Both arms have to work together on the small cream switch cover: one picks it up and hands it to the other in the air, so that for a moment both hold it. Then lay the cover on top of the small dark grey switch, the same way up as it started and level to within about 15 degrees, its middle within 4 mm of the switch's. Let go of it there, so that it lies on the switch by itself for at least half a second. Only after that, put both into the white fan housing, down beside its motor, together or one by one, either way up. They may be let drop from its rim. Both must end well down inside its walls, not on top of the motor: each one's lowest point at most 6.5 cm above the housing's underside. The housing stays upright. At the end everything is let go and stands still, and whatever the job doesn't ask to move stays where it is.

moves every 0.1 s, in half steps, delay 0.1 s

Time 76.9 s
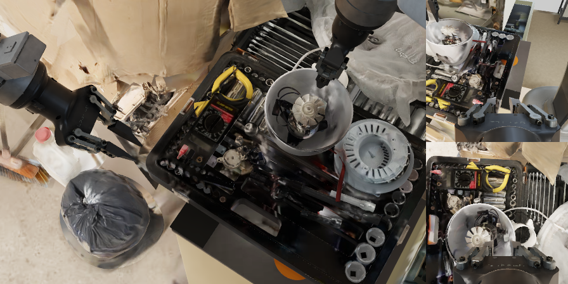C566 R541676354493600502548501588028e570558275 L470681325566572480470500404023e362618272

R514436457
R511460456e496452451
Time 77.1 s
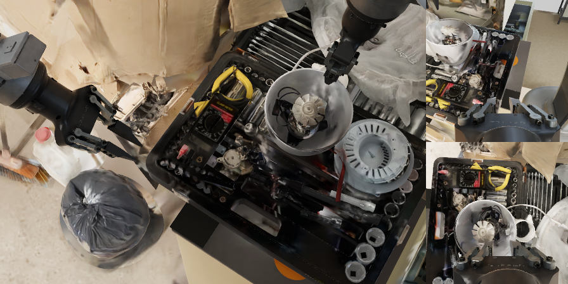C566 R543668351493600503549501587028e571553270 L470681325566572480470500404023e362618272

R508480464e488464468
R507486477
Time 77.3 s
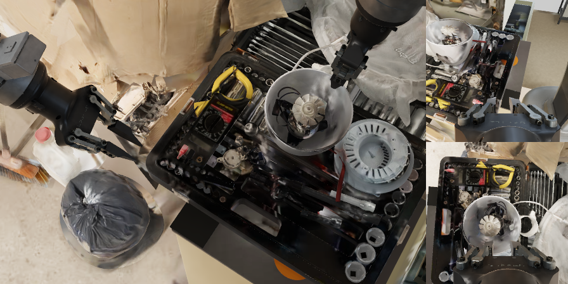C566 R544666347493600503549501587028e570550267 L470681325566572480470500404023e362618272

R502494488
R498498496
